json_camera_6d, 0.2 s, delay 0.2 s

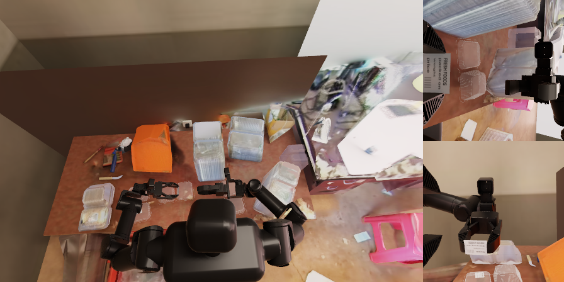R -72 283 1208, -100 5 0, 2 49 87, 51. L -207 305 1286, 93 13 33, 6 86 -51, 48. Camera 1497, -2 -49 -87
{"right": {"position": [-0.072, 0.283, 1.208], "rotation": [-0.045, -0.871, 0.489, 0.021, 0.488, 0.872], "gripper": 0.051}, "left": {"position": [-0.207, 0.305, 1.286], "rotation": [0.354, -0.496, -0.793, 0.061, 0.858, -0.509], "gripper": 0.048}}

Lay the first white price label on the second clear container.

{"right": {"position": [-0.062, 0.282, 1.209], "rotation": [-0.042, -0.871, 0.490, 0.022, 0.490, 0.872], "gripper": 0.051}, "left": {"position": [-0.247, 0.312, 1.332], "rotation": [0.544, -0.465, -0.698, 0.075, 0.856, -0.512], "gripper": 0.042}}
